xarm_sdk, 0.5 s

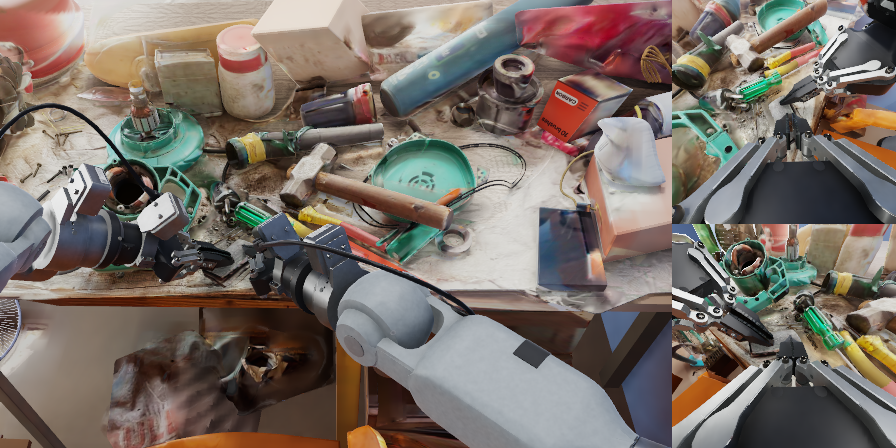R 717 256 23, 61 62 -49, 71 -71 -1, 0. L 695 279 28, 40 -63 -67, -84 -54 1, 5. Camera 185 87 724, 64 5 -77, 8 -100 0
right.set_servo_cartesian([716.6, 255.7, 23.2, -179.4, -60.5, 44.6])
right.set_gripper_position(0)
left.set_servo_cartesian([694.6, 279.4, 28.0, 179.5, -48.2, -56.9])
left.set_gripper_position(45)

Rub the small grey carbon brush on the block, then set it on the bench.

right.set_servo_cartesian([715.7, 255.3, 20.5, -179.4, -60.0, 44.6])
left.set_servo_cartesian([702.3, 291.7, 26.1, 179.8, -47.8, -56.9])
left.set_gripper_position(0)
